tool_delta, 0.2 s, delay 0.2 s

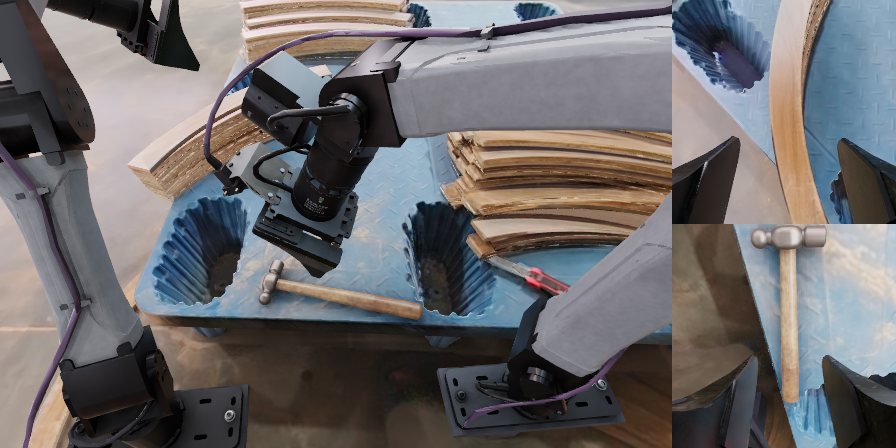R -31 409 300, -37 92 8, 23 1 97, 51. L -268 307 641, 61 57 56, 69 -2 -73, 78. Camera 666, -2 76 65, 100 2 0

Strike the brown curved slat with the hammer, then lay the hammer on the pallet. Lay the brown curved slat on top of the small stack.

done
